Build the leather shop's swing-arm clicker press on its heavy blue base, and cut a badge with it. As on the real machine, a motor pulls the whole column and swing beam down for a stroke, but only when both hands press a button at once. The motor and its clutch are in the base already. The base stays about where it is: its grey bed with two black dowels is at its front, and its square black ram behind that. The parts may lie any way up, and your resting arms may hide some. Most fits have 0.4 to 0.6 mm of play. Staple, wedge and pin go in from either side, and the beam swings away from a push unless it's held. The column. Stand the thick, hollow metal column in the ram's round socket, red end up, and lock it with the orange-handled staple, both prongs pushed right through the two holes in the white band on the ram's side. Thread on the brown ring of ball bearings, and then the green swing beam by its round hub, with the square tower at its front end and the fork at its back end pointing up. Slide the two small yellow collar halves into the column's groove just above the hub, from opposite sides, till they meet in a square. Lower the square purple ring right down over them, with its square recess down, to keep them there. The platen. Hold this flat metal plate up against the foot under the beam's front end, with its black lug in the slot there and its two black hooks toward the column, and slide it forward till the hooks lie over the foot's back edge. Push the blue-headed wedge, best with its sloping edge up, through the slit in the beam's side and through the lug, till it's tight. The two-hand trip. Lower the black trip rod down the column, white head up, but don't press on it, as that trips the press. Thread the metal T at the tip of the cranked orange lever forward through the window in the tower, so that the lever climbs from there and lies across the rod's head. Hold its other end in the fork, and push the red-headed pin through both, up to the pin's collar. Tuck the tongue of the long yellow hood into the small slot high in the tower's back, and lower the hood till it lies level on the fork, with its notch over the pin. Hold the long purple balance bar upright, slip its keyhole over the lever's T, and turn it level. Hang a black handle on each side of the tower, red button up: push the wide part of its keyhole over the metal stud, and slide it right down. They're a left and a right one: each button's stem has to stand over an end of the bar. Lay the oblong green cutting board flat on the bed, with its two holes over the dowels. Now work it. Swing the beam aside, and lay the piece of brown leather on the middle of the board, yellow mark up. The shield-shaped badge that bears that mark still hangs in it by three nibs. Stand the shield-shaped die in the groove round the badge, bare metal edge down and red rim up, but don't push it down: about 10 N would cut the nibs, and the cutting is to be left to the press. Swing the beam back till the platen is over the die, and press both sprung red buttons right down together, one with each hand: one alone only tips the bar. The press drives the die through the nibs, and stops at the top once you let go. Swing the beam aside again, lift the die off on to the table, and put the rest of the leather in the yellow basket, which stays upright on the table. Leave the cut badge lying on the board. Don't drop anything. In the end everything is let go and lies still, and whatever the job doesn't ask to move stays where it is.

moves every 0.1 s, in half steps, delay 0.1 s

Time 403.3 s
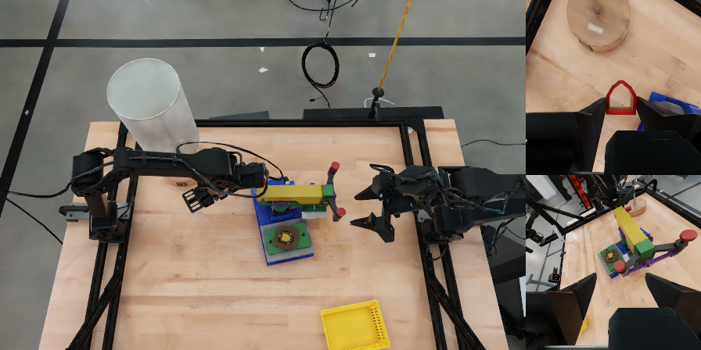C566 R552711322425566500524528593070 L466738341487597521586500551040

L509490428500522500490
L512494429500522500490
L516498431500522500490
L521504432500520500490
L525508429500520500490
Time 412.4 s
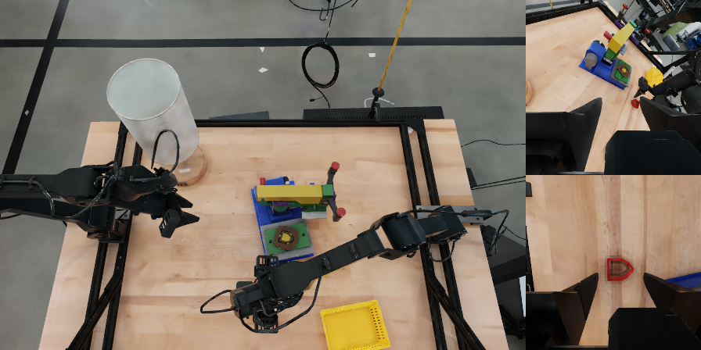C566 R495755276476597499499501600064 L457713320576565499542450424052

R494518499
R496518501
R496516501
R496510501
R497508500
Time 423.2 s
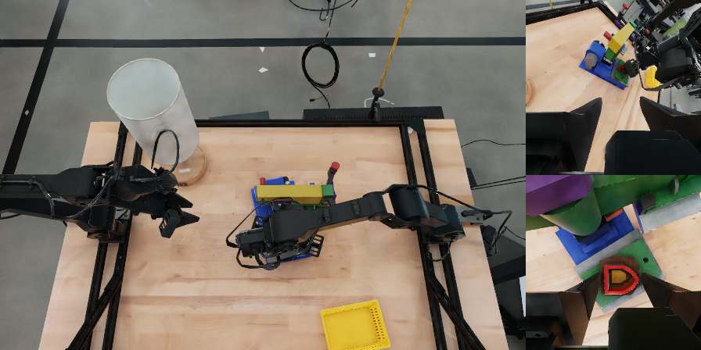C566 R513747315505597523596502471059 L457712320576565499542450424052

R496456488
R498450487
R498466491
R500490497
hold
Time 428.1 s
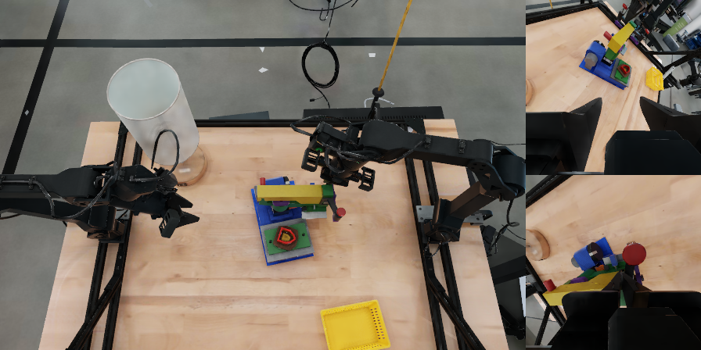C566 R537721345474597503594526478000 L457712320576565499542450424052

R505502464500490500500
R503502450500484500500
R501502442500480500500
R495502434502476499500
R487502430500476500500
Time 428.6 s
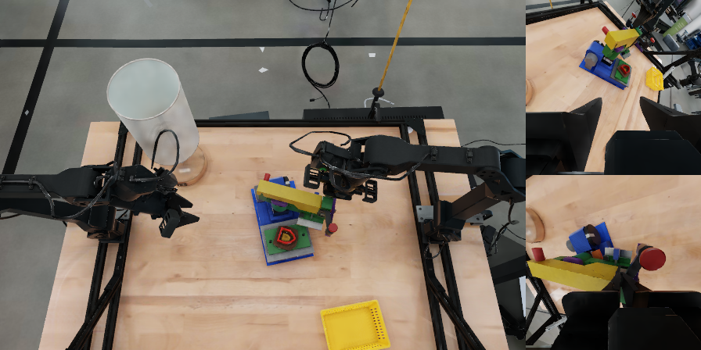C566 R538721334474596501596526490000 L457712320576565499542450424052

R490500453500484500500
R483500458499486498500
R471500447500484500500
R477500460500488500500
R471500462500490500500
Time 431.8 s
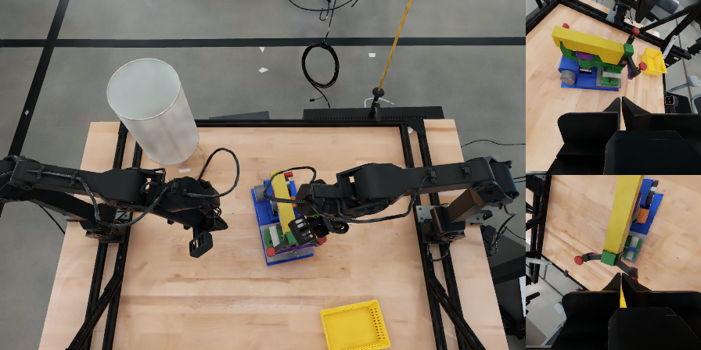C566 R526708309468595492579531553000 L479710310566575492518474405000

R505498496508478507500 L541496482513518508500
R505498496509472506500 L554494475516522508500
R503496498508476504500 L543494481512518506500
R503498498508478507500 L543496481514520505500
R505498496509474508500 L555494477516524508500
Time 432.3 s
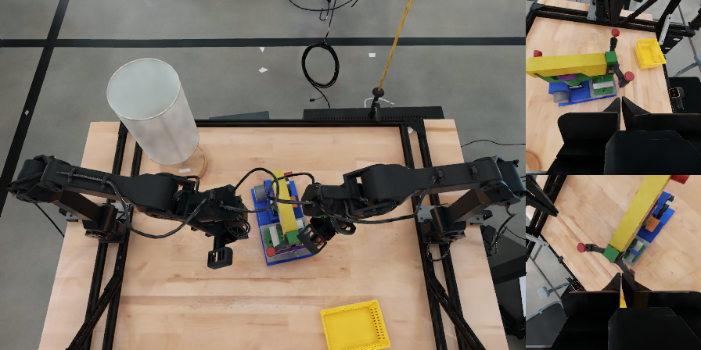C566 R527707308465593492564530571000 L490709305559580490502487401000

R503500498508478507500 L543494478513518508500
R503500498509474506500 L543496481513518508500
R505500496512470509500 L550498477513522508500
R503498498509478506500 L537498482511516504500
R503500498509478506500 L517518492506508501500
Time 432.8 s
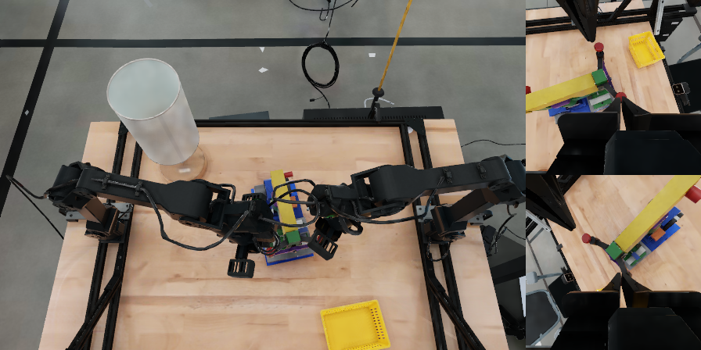C566 R529707307461592491543527586000 L503708300552585490483498401000

R505500496510474507500 L509536496501502502500
R503500498509478506500 L506530498
R503498498510478507500 L502512499
R506500498514472509500
R506500498517464510500
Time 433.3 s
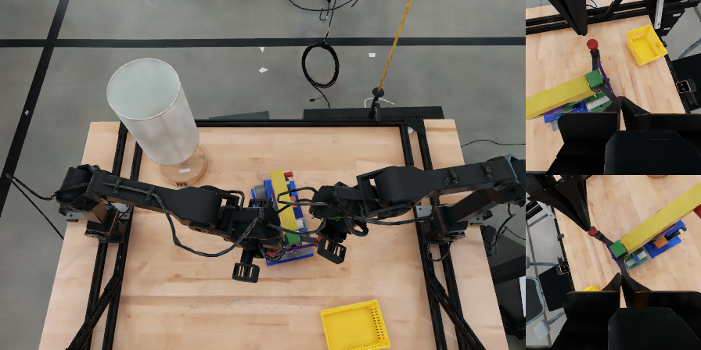C566 R530707306458590490525522594000 L504713299551586490481499402000

R505500496516464511500
R505500496516466511500
R505500496518466511500
R506502498517466510500
R506504498517468510500
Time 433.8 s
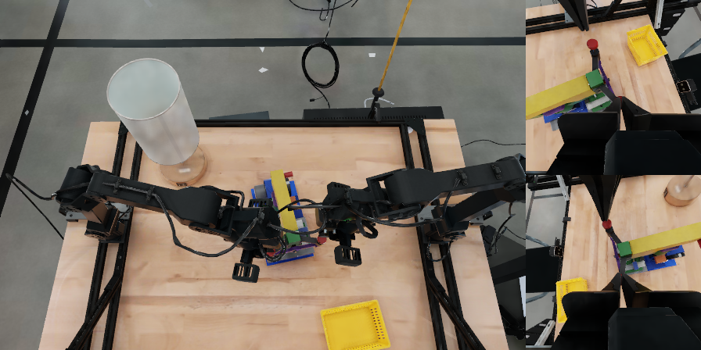C566 R531707305453588490493508599000 L504713299551586490481499402000

R503512498510480507500
R500514497505492504500
R500516500
R502512499
R500510500
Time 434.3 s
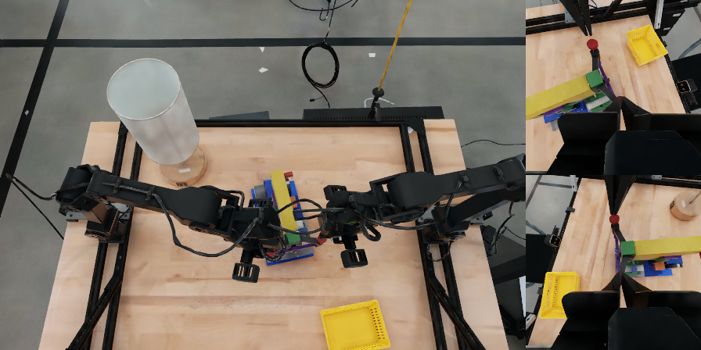C566 R532710305451586490480501598000 L504713299551586490481499402000

R500510500
R501510502500498500500
R500510500
R500506500
hold
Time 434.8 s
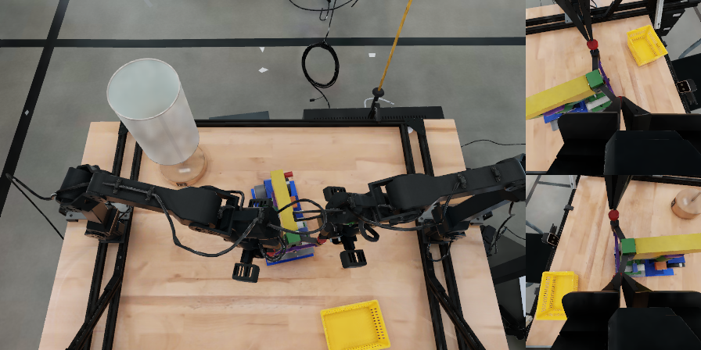C566 R532712305451586490480501598000 L504713299551586490481499402000

hold
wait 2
R499508498501500502500 L502510499
R502518496 L504518499502500499500
R502524499 L502526499
R500524500 L502526499
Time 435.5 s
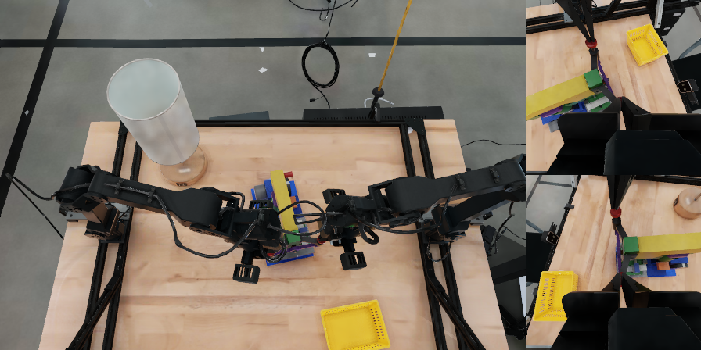C566 R532715304450586489479500598000 L505715298551585490481500402000

R500526500 L500526500
R500526500 L501526502
R500516500 L498518501
R500508500 L498508501
R501506502 L497506500
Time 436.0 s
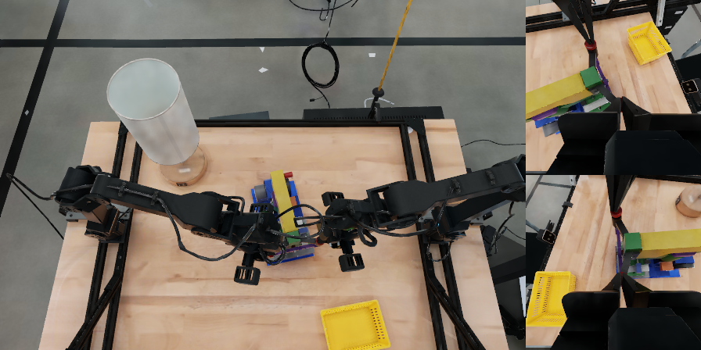C566 R532719304449586489479500598000 L505719298552585490481500402000

R501504502 L498506501
L499506498
hold
hold
hold
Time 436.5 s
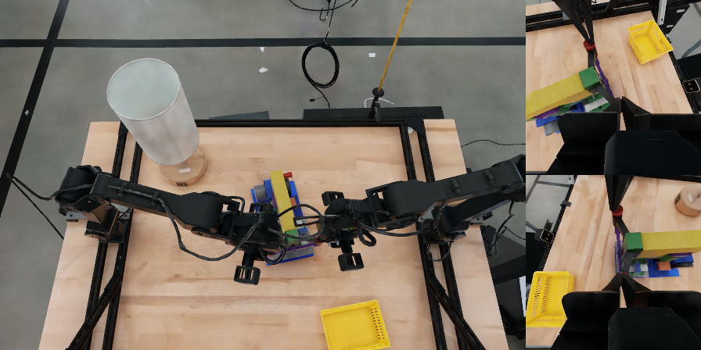C566 R532719305450586490480500598000 L505719299552585490481500402000

R502490499 L498492501
R502480499 L498480501
R500468500 L500468500
R500462500 L500462500
R500464500 L500466500
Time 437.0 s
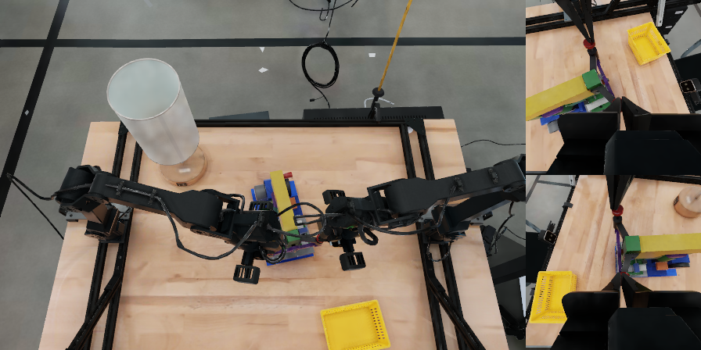C566 R532715305450586490480500598000 L505715299551585490481500402000

R498470501 L500470500
R498482501 L500484500
R499492498 L500494500
hold
hold
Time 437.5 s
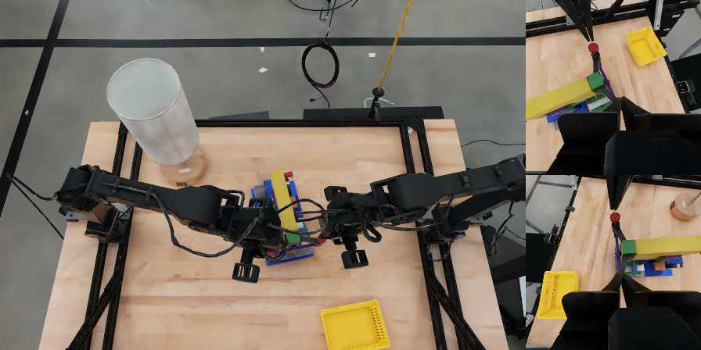C566 R532711305451586490480500598000 L505711299551585490481500402000

hold
hold
R485504524502508496500 L476500511499500496500
R473508548502514489500 L452504523498498491500
R471522552502516489500 L437508529499496488500
R473538545500514490500 L434506529499494488500
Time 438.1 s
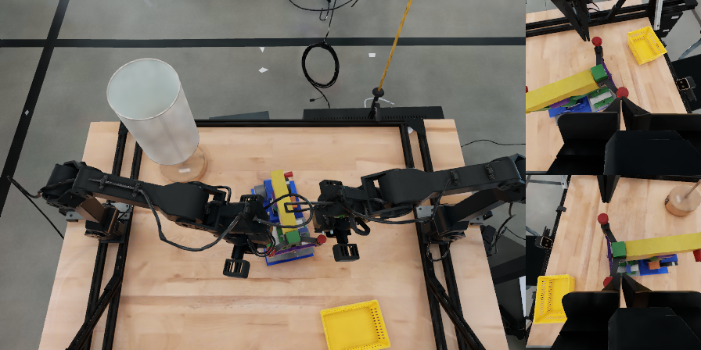C566 R529712310454588494486500599000 L498711301554583490482500402000

R476540535501510492500 L440504527499496488500
R481536522501506494500 L442504529499496488500
R483532508 L437504529499494488500
R486530501 L439504528499494488500
R492518499 L440502530499494488500
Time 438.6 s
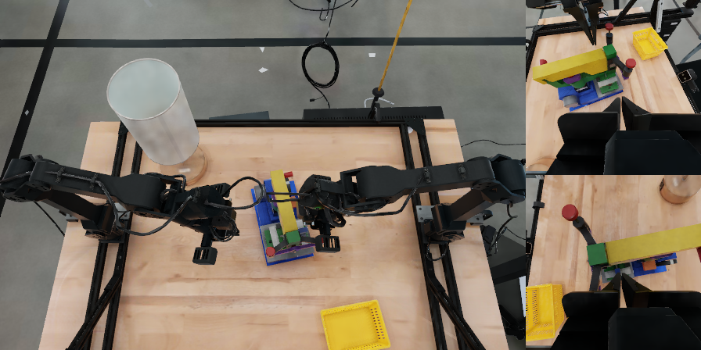C566 R524721316458591497493500600000 L483711308563577492486501401000

R497506500 L436504531499492488500
L440504530499492488500
L446504525499492488500
L454502522500494490500
L462502519500494493500
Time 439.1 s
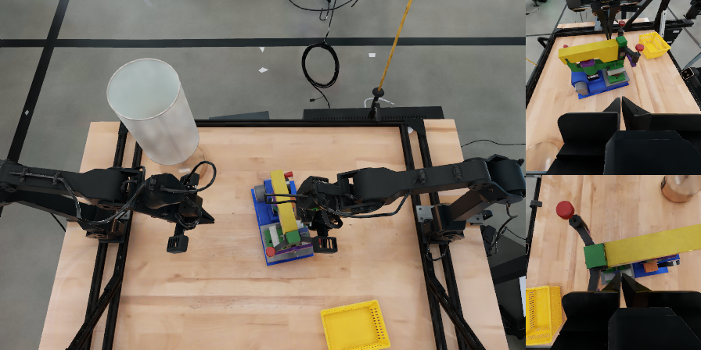C566 R523723316458591497493500600000 L468712315571570496493501400000

L469502516501496494500
L479502508
L483500508500498497500
L483500508500498497500
L486502508499496498500
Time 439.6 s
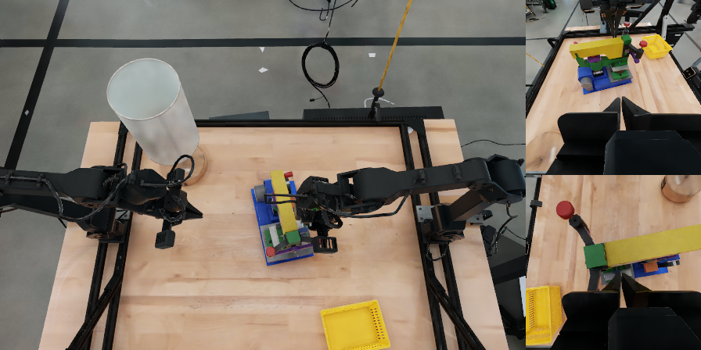C566 R523723316458591497493500600000 L462711318574567498496502400000

L489502506
L491500504500498497500
L490500503
L490502503499498498500
L491500504
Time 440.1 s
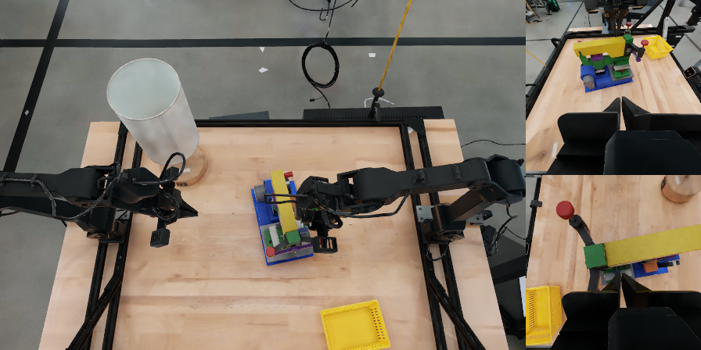C566 R523723316458591497493500600000 L459712320575566499497502400000

L495500504
hold
hold
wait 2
R492498499
R484498495
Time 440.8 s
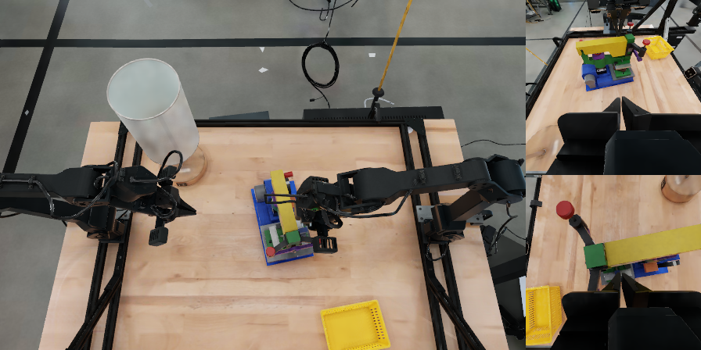C566 R523723316458591497493500600000 L458712320576565500498501400000

R478498494
R478500494
R473498490500498500500
R466500488
R453498487
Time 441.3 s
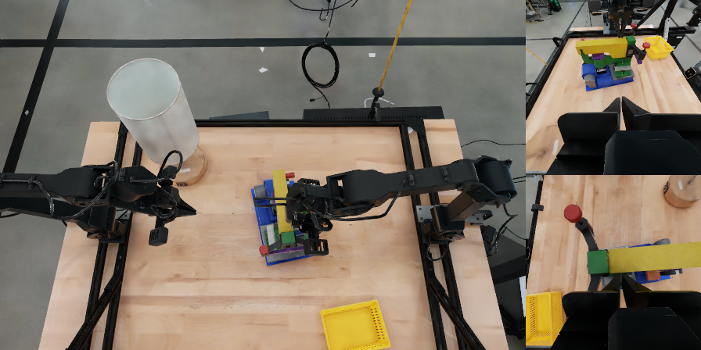C566 R517722314458591496491500600000 L458712320576565500498501400000

R444496489
R434498499
R429498508500504500500
R453498510
R457498519500506500500
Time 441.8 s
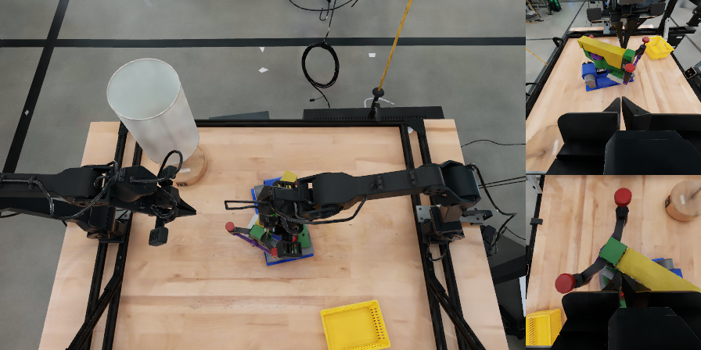C566 R502723314458591496492500600000 L458712320576565500498501400000

R447498529500508500500
R446496535500510500500
R460498533500508500500
R473498528500506500500
R481498524500506500500
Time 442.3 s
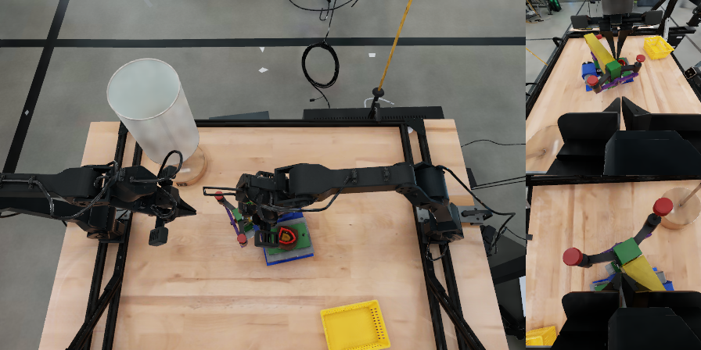C566 R491722320458591499499501600000 L458712320576565500498501400000

R486500518
R489498516
R500494500
R510488487
R516478485
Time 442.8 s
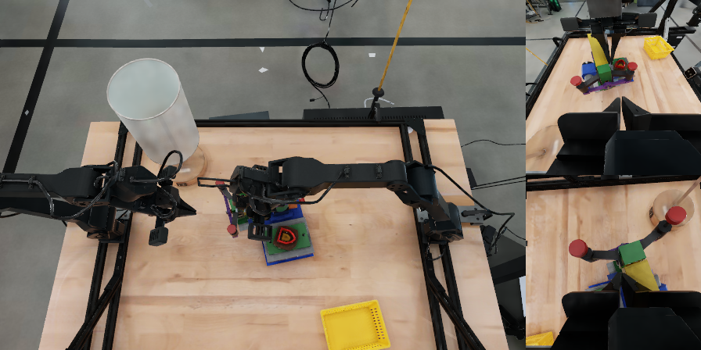C566 R489722323459591500501501600000 L458712320576565500498501400000

R517470490
R511480494
R505492496
hold
hold
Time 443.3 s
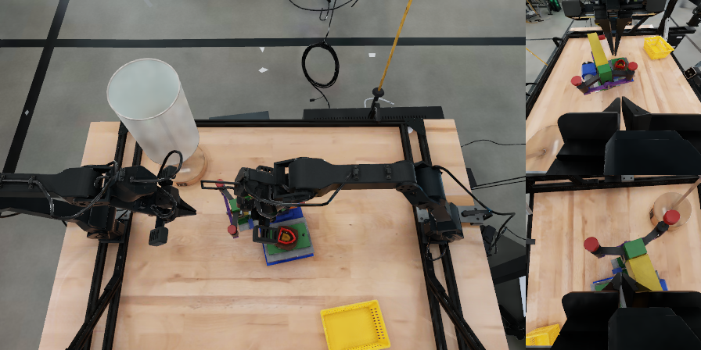C566 R491717321459591500501501600000 L458712320576565500498501400000

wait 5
R510486490498512504540
R522474479495520506540
R540496473497522512540
R552524476503522518528
R547532483505518516515
R540538487504514515506
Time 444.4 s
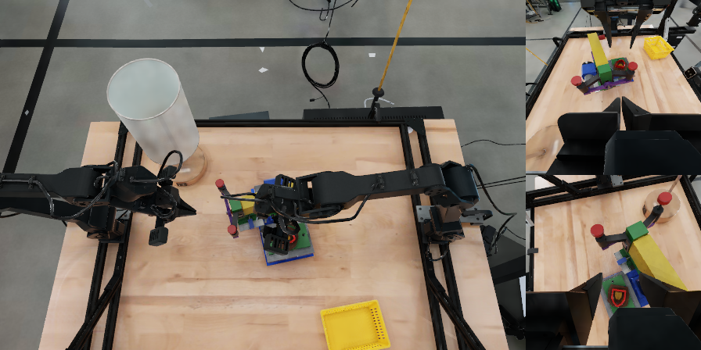C566 R500718316451587507517502599054 L458712320576565500498501400000

R542548493505510514500
R546558491506508515500
R530534493506506511500
R526532495504504509500
R526532498504504512500
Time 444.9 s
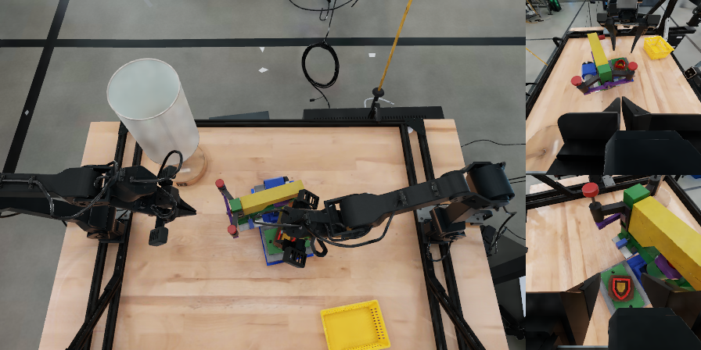C566 R509728314442580514524500597057 L458712320576565500498501400000

R529540496504504509500
R524530495503504508500
R515520496502504506500
R510516497
R512514499501502504500
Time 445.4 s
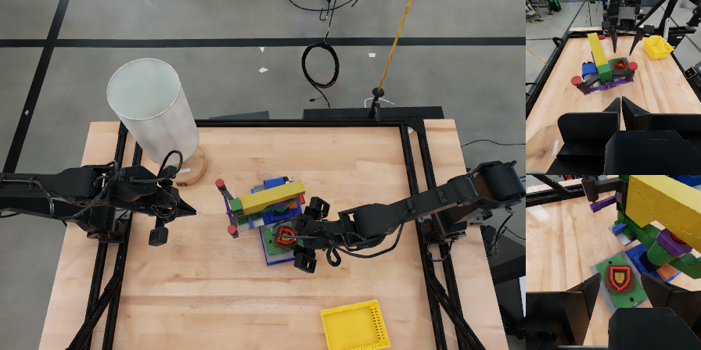C566 R515735313437575518527499596057 L458712320576565500498501400000

R512512499
R509510498501500504500
R508510497
R506508498501502502500
R506508498
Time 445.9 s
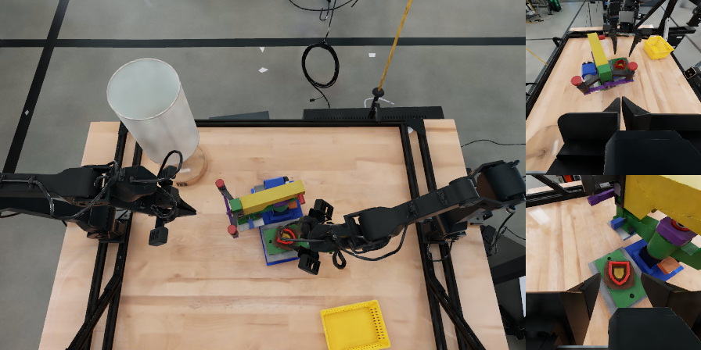C566 R517738313435573519527500596057 L458712320576565500498501400000

R506506501500502503500
R506506498
R504504499
hold
hold
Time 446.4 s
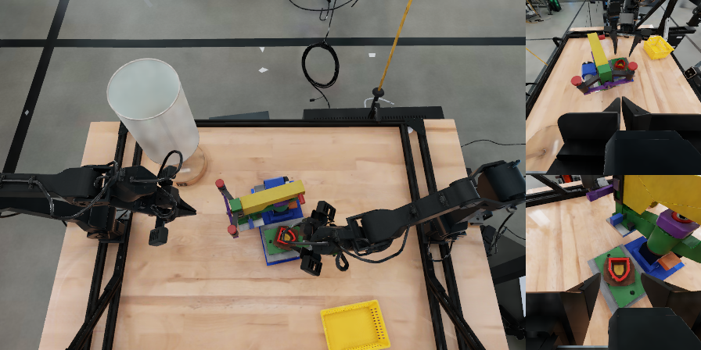C566 R518739312434573519528500596057 L458712320576565500498501400000

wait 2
R487510502501500502500
R476520505502498503500
R479518506
R485516506
R488516504
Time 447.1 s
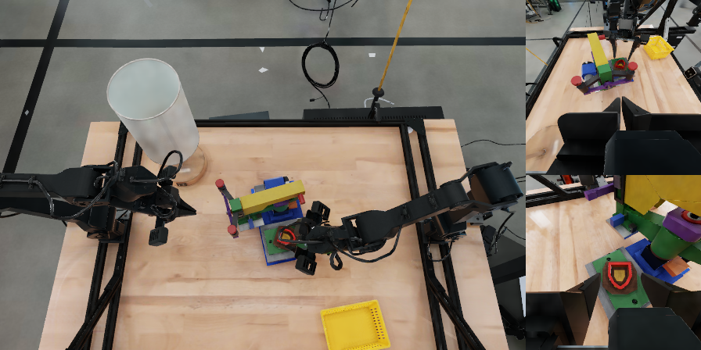C566 R515742313433571520528500596057 L458712320576565500498501400000

R487514502
R490510503
R492508503
R494506502
R493506500
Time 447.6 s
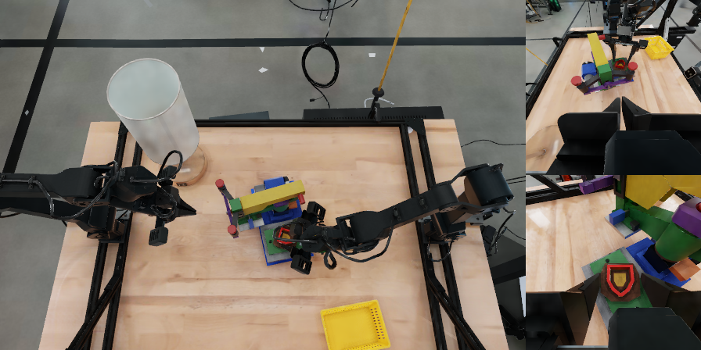C566 R512745314433571520528500596057 L458712320576565500498501400000

R493508500
R491508502
R494506502
hold
hold
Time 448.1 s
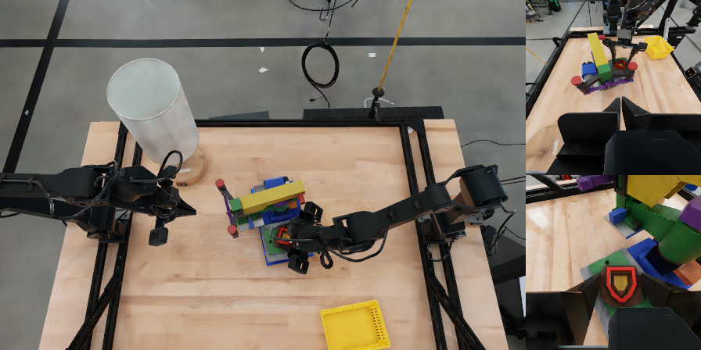C566 R511746315433571520528500596057 L458712320576565500498501400000

hold
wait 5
R500500500500500500460
R500500500500500500460
R500500500500500500460
R500500500500500500462
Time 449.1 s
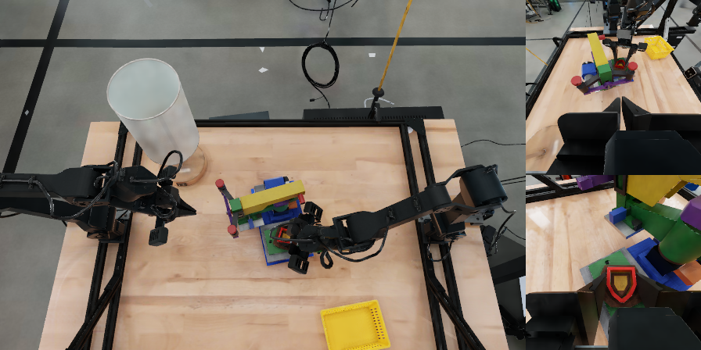C566 R511746315433571520528500596040 L458712320576565500498501400000

R500500500500500500462
R500500500500500500462
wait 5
R500486500
R500474500
R504464502
R511464504500502500490
